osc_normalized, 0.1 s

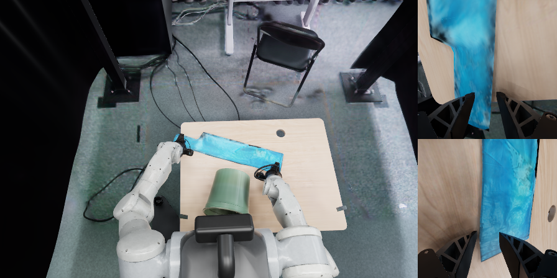R 371 -303 22, 53 -18 -83, 79 -25 56, 29. L 527 159 24, 44 -14 -89, -84 28 -46, 28. Camera 21 32 1316, 39 -1 -92, -3 -100 0

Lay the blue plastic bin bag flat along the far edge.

[0.004, -0.002, -0.008, 0.000, 0.000, 0.000, 0.25, 0.006, 0.000, -0.005, 0.000, 0.000, 0.000, 0.27]
